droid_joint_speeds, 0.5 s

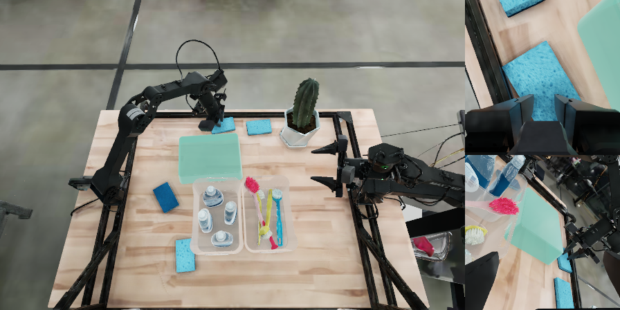R joints -10 12 20 -25 1 -45, 46 -235 210, 19 94 -29, 72 6 69, 79. L joints 47 141 114 -57 16 -116, 325 72 21, -11 -31 -94, -95 32 1, 23. Camera -255 13 928, 42 1 -91, 0 -100 -1

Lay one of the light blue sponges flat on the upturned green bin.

[0.00, 0.00, 0.00, 0.00, 0.00, 0.00, 0.00, 0.17, -0.31, -0.54, 0.10, 0.04, 0.48, 0.70]
